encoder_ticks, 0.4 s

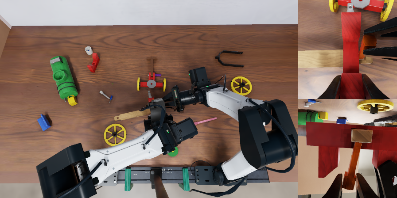R joints 16 105 51 -15 -74 109, 270 -12 129, -15 95 -26, -98 -17 -6, 12. L joints -65 96 61 -45 -38 -74, 224 5 119, 63 14 -76, 20 -98 -2, 20. Camera 56 27 794, 34 0 -94, 0 -100 0
2229,3242,2624,1881,1209,3287,12,1311,3140,2737,1540,1614,1207,20

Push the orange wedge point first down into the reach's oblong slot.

2229,3255,2628,1881,1213,3283,0,1313,3139,2736,1544,1614,1208,5
